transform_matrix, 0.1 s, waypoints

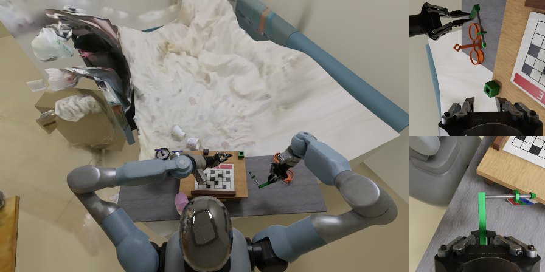R 334 -330 211, -16 30 -94, 92 40 -3, 12. L 443 -132 293, 39 -75 -54, -8 55 -83, 37. Camera -92 0 1296, 56 -2 -83, -5 -100 -2
right matrix: -0.362 0.917 -0.165 0.334 0.867 0.396 0.303 -0.330 0.343 -0.033 -0.939 0.211; gripper: 0.012
left matrix: -0.916 -0.081 0.394 0.443 -0.370 0.553 -0.747 -0.132 -0.158 -0.829 -0.536 0.293; gripper: 0.037

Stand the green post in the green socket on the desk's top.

right matrix: -0.198 0.965 -0.171 0.357 0.902 0.248 0.354 -0.318 0.384 -0.084 -0.920 0.227; gripper: 0.000
left matrix: -0.915 -0.081 0.395 0.445 -0.370 0.554 -0.745 -0.132 -0.159 -0.828 -0.537 0.293; gripper: 0.036
